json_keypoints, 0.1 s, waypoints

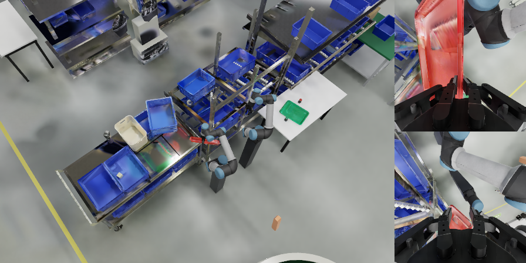R 155 -160 1121, -14 45 -88, -91 29 29, 38. L 261 385 939, -8 13 -99, -67 73 16, 10. Camera -705 1328 3835, 34 -30 -89, -65 -76 1
{"right": {"points": [171.8, -213.7, 1226.7, 181.4, -168.1, 1112.3, 128.5, -151.1, 1129.4]}, "left": {"points": [271.5, 368.7, 1057.8, 251.5, 395.5, 941.6, 271.4, 374.0, 937.0]}}

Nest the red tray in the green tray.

{"right": {"points": [171.1, -212.6, 1227.4, 180.7, -167.5, 1112.8, 127.5, -150.5, 1129.9]}, "left": {"points": [216.1, 350.2, 1030.6, 200.2, 379.4, 914.8, 215.3, 366.4, 911.2]}}
